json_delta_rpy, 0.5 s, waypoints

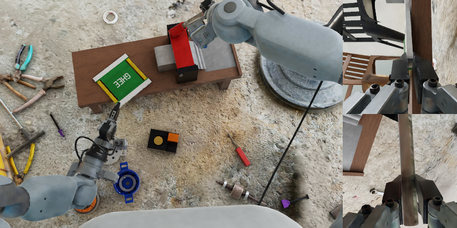R 682 -128 325, 61 7 -79, 63 55 54, 15. L 467 161 145, 92 -39 0, -1 -1 -100, 6. Camera 104 7 1197, 29 -2 -96, -5 -100 0

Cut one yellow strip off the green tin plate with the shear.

{"right": {"position": {"x": -0.1, "y": 0.2, "z": 0.3}, "rotation": {"roll": 0.0, "pitch": 0.1, "yaw": 0.0}, "grip": 0.00}, "left": {"position": {"x": -3.7, "y": 24.4, "z": 0.3}, "rotation": {"roll": 0.3, "pitch": -0.5, "yaw": -15.9}, "grip": 0.00}}
